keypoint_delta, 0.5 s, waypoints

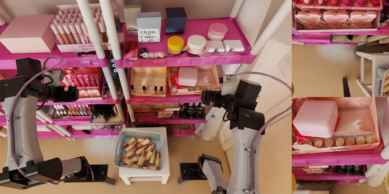R 299 561 380, -3 59 81, 100 3 1, 94. L -369 544 367, 0 88 47, 100 -1 3, 94. Camera 742, -2 84 55, 100 2 0

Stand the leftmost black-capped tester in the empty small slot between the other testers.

R473507534560475515410466521 L565520499462500487581498511
